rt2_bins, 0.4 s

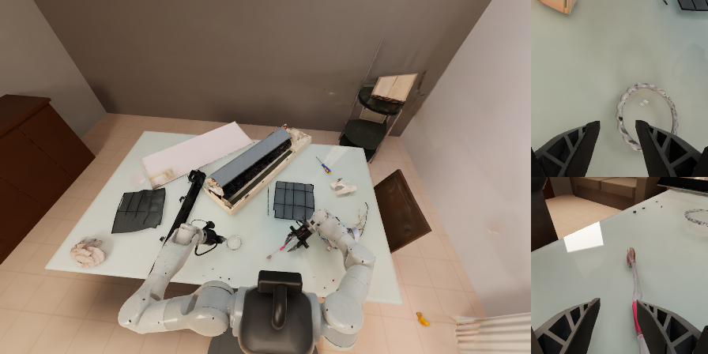R 355 -73 45, -55 66 -51, 77 63 0, 33. L 358 296 68, 33 -51 -80, -36 -85 39, 33. Camera -80 44 1176, 63 4 -77, 8 -100 2

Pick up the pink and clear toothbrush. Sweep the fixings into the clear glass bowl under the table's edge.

0 156 120 108 119 122 116 177 138 112 102 128 128 128 178
